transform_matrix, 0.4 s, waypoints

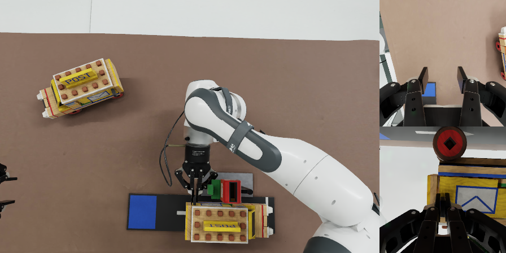R 352 -22 116, -96 5 -26, -4 -100 -4, 9. L 391 410 291, 0 0 -100, 100 -1 0, 48. Camera 450 10 878, 15 -2 -99, 0 -100 2
right matrix: 0.260 -0.041 -0.965 0.352 0.029 -0.998 0.051 -0.022 -0.965 -0.041 -0.258 0.116; gripper: 0.009
left matrix: 0.014 1.000 0.001 0.391 1.000 -0.014 0.001 0.410 0.001 0.001 -1.000 0.291; gripper: 0.048

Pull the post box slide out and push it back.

right matrix: 0.262 -0.034 -0.964 0.357 0.021 -0.999 0.041 -0.026 -0.965 -0.031 -0.261 0.113; gripper: 0.000
left matrix: 0.016 1.000 0.003 0.392 1.000 -0.016 0.001 0.410 0.001 0.003 -1.000 0.291; gripper: 0.049
